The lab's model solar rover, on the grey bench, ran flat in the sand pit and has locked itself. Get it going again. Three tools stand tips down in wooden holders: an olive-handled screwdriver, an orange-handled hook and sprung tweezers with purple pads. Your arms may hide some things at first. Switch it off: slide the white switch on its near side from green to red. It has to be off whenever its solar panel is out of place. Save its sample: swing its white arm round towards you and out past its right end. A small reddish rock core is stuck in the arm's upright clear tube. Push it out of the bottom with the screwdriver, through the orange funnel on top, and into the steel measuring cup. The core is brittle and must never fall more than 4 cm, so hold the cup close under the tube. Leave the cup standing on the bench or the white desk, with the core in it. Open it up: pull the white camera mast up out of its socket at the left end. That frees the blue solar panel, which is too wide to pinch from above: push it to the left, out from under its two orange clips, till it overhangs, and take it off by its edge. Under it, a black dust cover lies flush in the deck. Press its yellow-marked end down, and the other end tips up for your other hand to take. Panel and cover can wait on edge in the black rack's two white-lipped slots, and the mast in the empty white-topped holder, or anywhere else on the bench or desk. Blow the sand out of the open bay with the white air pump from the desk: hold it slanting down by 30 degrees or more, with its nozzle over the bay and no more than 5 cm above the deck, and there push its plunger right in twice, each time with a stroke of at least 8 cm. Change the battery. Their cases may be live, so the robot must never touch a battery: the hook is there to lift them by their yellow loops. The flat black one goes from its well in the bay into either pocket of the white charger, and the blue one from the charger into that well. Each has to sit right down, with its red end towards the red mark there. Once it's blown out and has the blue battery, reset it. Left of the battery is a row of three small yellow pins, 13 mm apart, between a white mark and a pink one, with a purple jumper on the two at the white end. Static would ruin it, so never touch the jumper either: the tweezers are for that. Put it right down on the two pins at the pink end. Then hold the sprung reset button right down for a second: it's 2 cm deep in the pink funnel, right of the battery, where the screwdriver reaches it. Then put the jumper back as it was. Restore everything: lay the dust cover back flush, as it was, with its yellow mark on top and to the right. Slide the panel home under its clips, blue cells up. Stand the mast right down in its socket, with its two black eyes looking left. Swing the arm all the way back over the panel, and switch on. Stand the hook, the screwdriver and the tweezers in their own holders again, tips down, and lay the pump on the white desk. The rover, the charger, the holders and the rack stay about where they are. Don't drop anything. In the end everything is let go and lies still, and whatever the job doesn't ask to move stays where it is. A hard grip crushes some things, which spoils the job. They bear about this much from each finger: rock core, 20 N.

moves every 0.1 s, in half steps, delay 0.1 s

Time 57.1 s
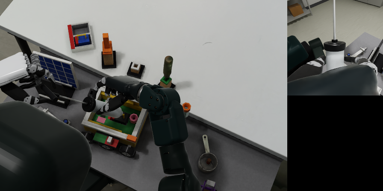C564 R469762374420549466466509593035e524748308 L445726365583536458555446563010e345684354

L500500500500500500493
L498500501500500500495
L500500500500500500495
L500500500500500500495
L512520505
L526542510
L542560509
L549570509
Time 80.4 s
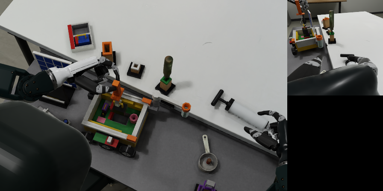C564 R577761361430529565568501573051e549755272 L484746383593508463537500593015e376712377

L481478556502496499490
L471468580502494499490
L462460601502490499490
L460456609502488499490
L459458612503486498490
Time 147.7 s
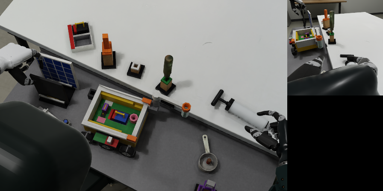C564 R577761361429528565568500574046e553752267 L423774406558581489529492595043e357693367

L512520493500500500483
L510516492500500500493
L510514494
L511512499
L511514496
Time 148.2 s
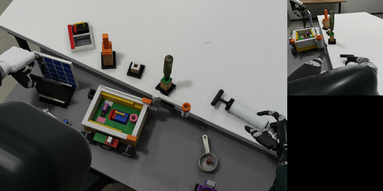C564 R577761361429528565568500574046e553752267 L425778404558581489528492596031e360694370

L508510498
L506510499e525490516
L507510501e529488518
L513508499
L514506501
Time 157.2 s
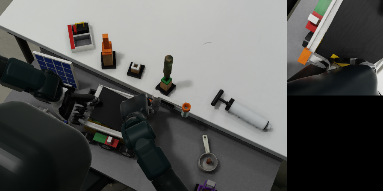C564 R493793373486599499479498598000e528757296 L470782385588537530458590511005e390707382

R498504501
R498504501
R498504501
hold
R498504501
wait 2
R500504500 L501500502502500499528
R499504498 L499500503502500499528
R499504498 L498500501500500500516
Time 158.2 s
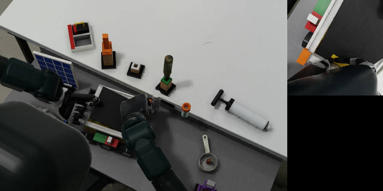C564 R493793373486599499479498598000e528757296 L470783385588537530458590512022e389707382

L498500501500500500505
L478492505
L457484510
L445474517506504499500
L445470521513508499500
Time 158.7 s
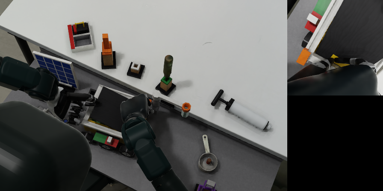C564 R493793373486599499479498598000e528757295 L463780386589537528458590515023e383703380

L444460531530520500500
L442450539545532498500
L434446546551536501500
L430446546556538506500
R498496501e494506497 L432452551556538510500
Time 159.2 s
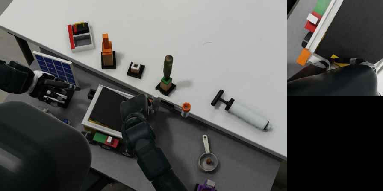C564 R493793374486599499479498598000e528757295 L449768396595530511470571564023e370694375

R498490501e493504499 L436458554554536515500
R496488500 L443466557555536520500
R496486500 L448472559554536523500
R498486501 L452482557550538527500
R498486501 L455488555547538531500
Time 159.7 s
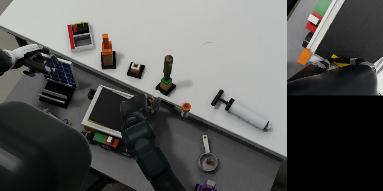C564 R493792373486599499479499598000e527757296 L438762407589545495490531595023e363688370

R498480501 L459498555545538535500
R497474502 L465508552542538538500
R496468505 L469520543533538539500e529480516
R492462507 L476530532526536538500e538482520
R494474506 L487522521518528529500
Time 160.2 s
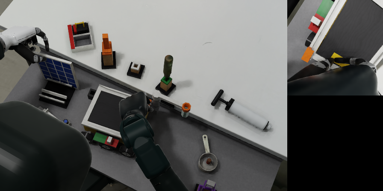C564 R493787373487599498479499598000e527756297 L429766419565575488520498598023e364685371

R497486504 L493516513511520519500
R500494500 L496508505503510510500
R500496500
R500496500
R500496500
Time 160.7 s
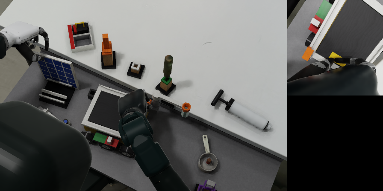C564 R492786374487599499479498598000e527755298 L428768420558580486529495596023e368684373

hold
hold
hold
R514480504509490495540 L505512497
R525460509515480489540 L510522492
R564444528518480495540 L514528492
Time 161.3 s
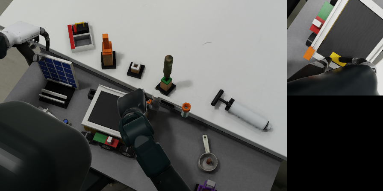C564 R493783374489599502473495596031e531753298 L429769420558580486530495595023e369685374

R593434547520484503540 L515528494
R627434544515496503535 L513528495
R643442530507502501518 L512526498e531506515
R640468504497506490506e585428485 L509514500e527496512
R635488487489510481500e577428482 L504502500
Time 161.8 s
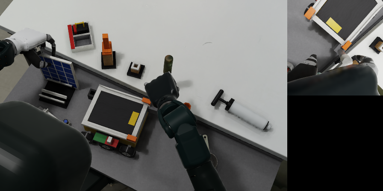C564 R521770380487599507466489593076e548741295 L432775419557581486529495595023e374687376

R606498480488508479500
R576500485489506484500
R538502490493502492500
R511500496e511484499 Le508494502
Re509488500 Le508494502
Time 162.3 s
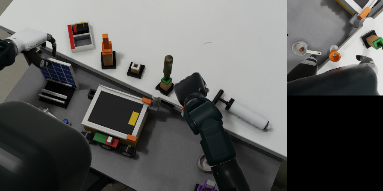C564 R533770377495600501469498595076e556734294 L432775419557581486529496596023e375686377

R503500501
R502498503
hold
hold
hold
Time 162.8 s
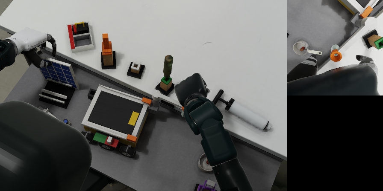C564 R533770377495600501469497595076e557733294 L432774419557581486529496595023e376686377

hold
hold
L500500500500498500474
L502500499500498500474
hold
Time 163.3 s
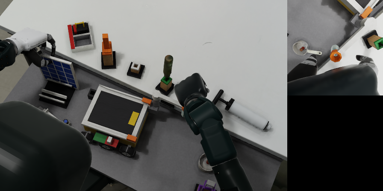C564 R533770377495600502469497595076e557732294 L433774419558580486529496596006e376686377

hold
hold
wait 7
L497480499
L495460498
L498444501
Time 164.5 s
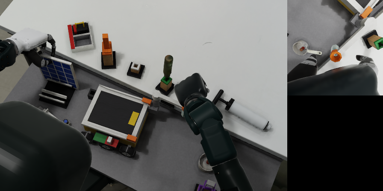C564 R533770377495600502469497595076e557732294 L433770418557581486529496596006e374683376

L499440503
L500442504491496489498
L502448503481490478498
L497460502469484465498
L493468499460482456498
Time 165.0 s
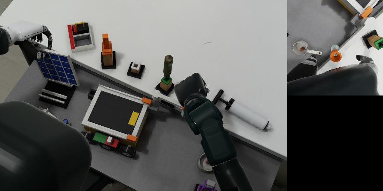C564 R533770377495600502469497595076e557732294 L434760417569569479523507597006e370679373

L491484491452482458498
L489496484445484462498
L502506474441484469498
L504516470441482476498
L512524464438482480498e499542507
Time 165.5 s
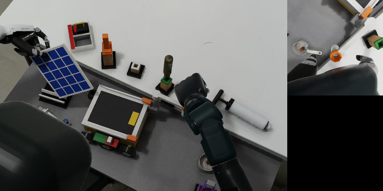C564 R533770377495600502469497595076e557732294 L434758411591525468514553584006e366685372

L519528460436480480498e503544510
L525534459437474482498
L528542455438474487498
L542548449439472486498
L552554446440468487498
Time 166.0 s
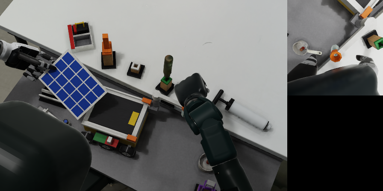C564 R533770377495600502469497595076e557732294 L441765404599499486509586551006e369694374

L566564438443462493498
L574566436447456495498
L569556434456462499498
L559546442465468503498
L536536466480482502498e512544500
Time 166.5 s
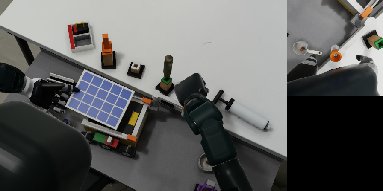C564 R533770377495600502469497595077e557732294 L456780391597499525498599512006e374705377

L520532482492496498498e508542498
L505522497
L498512501
hold
hold
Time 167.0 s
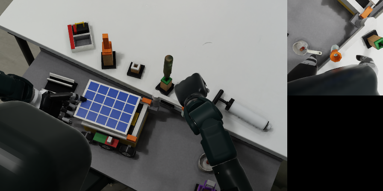C564 R533770377495600502469497595077e557732294 L459784389596500527498600507006e376711377

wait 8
L498504501499500498498
L497510502496500497498
L497520502
L497524499
L498526497
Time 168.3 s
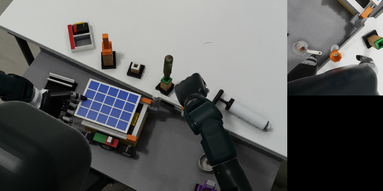C564 R533770377495600502469497595077e557732294 L459787390596498527500600507006e376713377

L498526497
L494518490
L491510484
L487508484
L487508484
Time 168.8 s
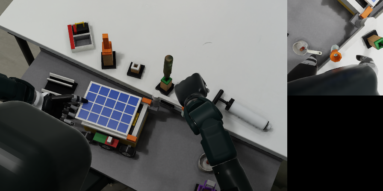C564 R533770377495600502469497595077e557732294 L459788388596497527502600507006e377715377

L491510491491500505498
L494512494483500507498
L498514497483502507498
L498512501486502508498
L499510498492502507498
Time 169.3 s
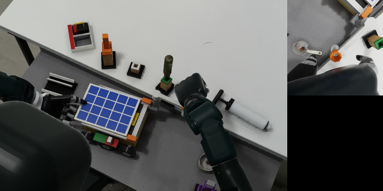C564 R533770377495600502469497595077e557732294 L459790389596503527498600497006e377714377

L498506497
L498506497
L498506497
L497506495
L497506495
L498506497
L497504499
hold
hold
L499502498
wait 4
L499502498500500500527
L499502498500500500527
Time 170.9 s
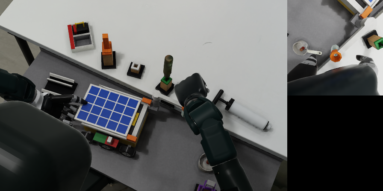C564 R533770377495600502469497595077e557732294 L459790389596504527497600497010e378714377

L500500500500500500515
L503492505501498497505
L481492499
L459494493
L458492498
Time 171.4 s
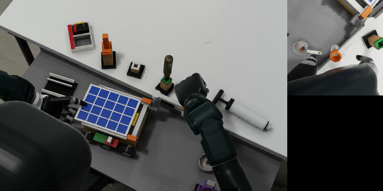C564 R533770377495600502469497595077e557732294 L456791386596505526496600495023e377714377

L466488505503498501500
L485482515
L496482521
L504480523503500498500
L505480525506500499500
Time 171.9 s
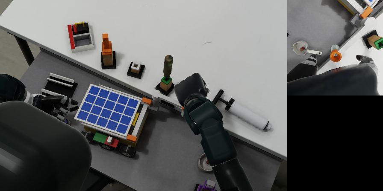C564 R533770377495600502469497595077e557732294 L451789388596506526495600496023e374711376

L505480522
L505480522504498500500e512478509
L518484513e517482511
L532486500
L531488494
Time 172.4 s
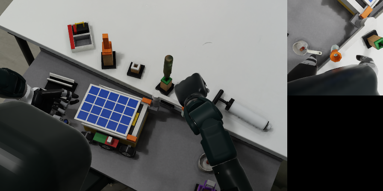C564 R533770377495600502469497595077e557732294 L453787391596506527494600498023e376708377

L526492493
L522494499
L523494496
L523492496
L515492498
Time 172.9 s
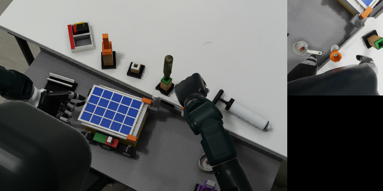C564 R533770377495600502469497595077e557732294 L458786389596506527494600498023e378709378

L516492500
L516494500
L521494497
L515494498
L510494501
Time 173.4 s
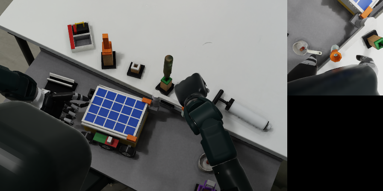C564 R533770377495600502469497595077e557732294 L460786388596506527494600498023e380709379

L505494502
L505494502
L505494502
L505494502
L505494502
L505494502
L505496502
L503496501
L503496501
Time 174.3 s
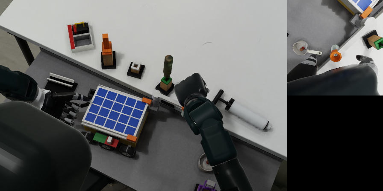C564 R533770377495600502469497595077e557733293 L460786388596507527494600499023e379708379

L503498501
L503498501
L503498501
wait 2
R502516499 L480494509502500499514
R502530499 L460492518502500499514
R499538494 L448488518505504497509
R496542489e504504491 L443490513510506497500
R486526478e511498487 L453494499523514485500
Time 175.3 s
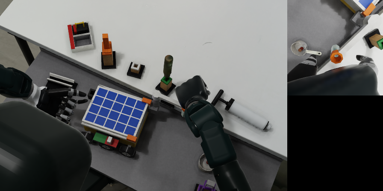C564 R533776377495600502469497595077e557734291 L456780390598495521504600507034e375709377

R484510468 L465498483536524473500
R482500455 L464506472541528470500
R474502446 L464508468545532470500
R458506445 L463508466545536475500
R445508451 L464508465547540478500e481546478
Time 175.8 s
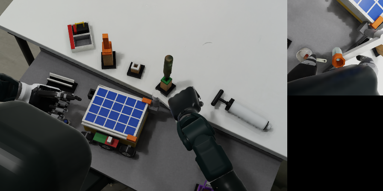C564 R527776368495600503470496595077e558736288 L452776384593467485536586537034e371714374

R432508465 L466504468547544481500e482542480
R422510475 L465504474545542482500
R417508498498494501500 L466506476546546488500
R416506515498494501500 L468504475548550492500
R428502531 L470502483551550497500e492514490
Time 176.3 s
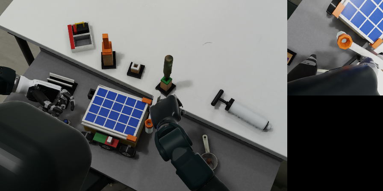C564 R513776365497600503470496595077e553741290 L445774374567471431569558543034e371720372

R436500541 L475498491551546497500
R453500540 L475504496551542501500
R467498535 L476510493555542504500
R480500518 L480510497558538505500
R489502504 L479512500558536506500
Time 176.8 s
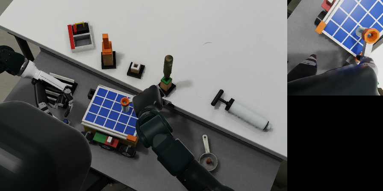C564 R504776372496600501470497595077e546741299 L440776371529515405586539533034e370720372

R493504499 L482516508560534510500
R493502499 L486514512563532511500e485480497
R494502501 L490518515565528510500e479486491
R494502501 L491524512564522508500
R494500501 L484536511566516511500
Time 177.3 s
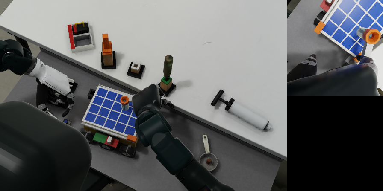C564 R504776372496600501470497595077e545741299 L438782376498574432592528527034e367716371

R491500500 L482540512568512510500
R491500500e492510498 L481546511568500508500
R494502501 L482552508565488505500
R491502500 L478562501558472505500
R493500499 L476572495549458502500e482694389
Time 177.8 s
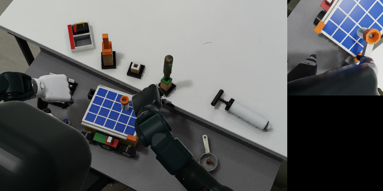C564 R505776372497600502469497595077e545742299 L436790386494600493587508549035e364729362

R494500501 L480578472521446497500
R494500501 L472582470508434493500
R494500501 L478570460495448491500
R494500501 L484552463493464495500e524584407
R494500501 L489524484496482497500e513540449
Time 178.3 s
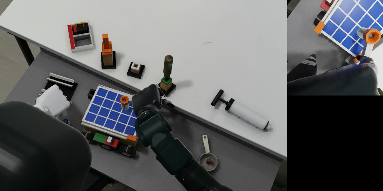C564 R505776372496600502469497595077e545742299 L433800384499600503563498578035e367758343

R494500501 L495516487495494498500
R494500501 L492510493
R494500501 L491508496
R494500501 L490510494
R494500501 L490510494
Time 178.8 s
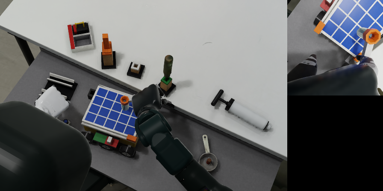C564 R505776372496600502469497595077e545742299 L433801383501600501561498579035e369762338

R494500501 L494506497
R494500501
R494500501
R494500501
R494500501
R494500501
R494500501
R495484491 L500512500
R498466480 L500524500
R497464470505492502500 L502530499e513526461
